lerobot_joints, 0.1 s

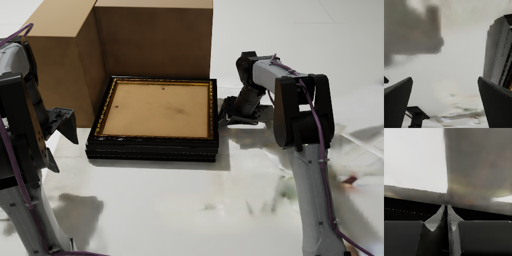R joints 10 143 123 -57 -13 101, 517 -64 14, 16 25 -95, -99 2 -17, 3. L joints 22 98 84 -79 1 -57, 272 306 135, -2 -3 -100, 98 -18 -1, 86. Camera -241 7 698, 73 1 -68, 3 -100 1
{"right_j1.pos": 10.1, "right_j2.pos": 143.4, "right_j3.pos": 122.6, "right_j4.pos": -56.9, "right_j5.pos": -12.8, "right_j6.pos": 101.5, "right_grip.pos": 4, "left_j1.pos": 22.3, "left_j2.pos": 97.8, "left_j3.pos": 84.4, "left_j4.pos": -78.6, "left_j5.pos": 1.3, "left_j6.pos": -57.1, "left_grip.pos": 99}

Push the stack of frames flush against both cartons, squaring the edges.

{"right_j1.pos": 12.4, "right_j2.pos": 142.9, "right_j3.pos": 121.9, "right_j4.pos": -55.4, "right_j5.pos": -16.2, "right_j6.pos": 102.5, "right_grip.pos": 4, "left_j1.pos": 22.4, "left_j2.pos": 96.3, "left_j3.pos": 84.2, "left_j4.pos": -78.6, "left_j5.pos": 0.3, "left_j6.pos": -57.1, "left_grip.pos": 100}
